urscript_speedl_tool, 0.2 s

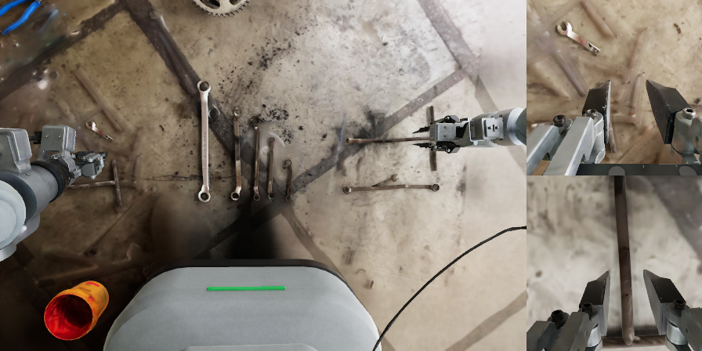R 477 773 69, -27 96 -1, -6 0 100, 30. L -321 637 21, 1 96 28, 100 0 -2, 30. Camera 789, 6 100 -4, 100 -6 0

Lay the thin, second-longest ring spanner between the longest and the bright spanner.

speedl(in_tool([0.001, -0.003, -0.002, 0.00, 0.00, 0.00]), a=5) # right
rq_move(180) # right
speedl(in_tool([0.000, 0.000, 0.000, 0.00, 0.00, 0.00]), a=5) # left
rq_move(179) # left
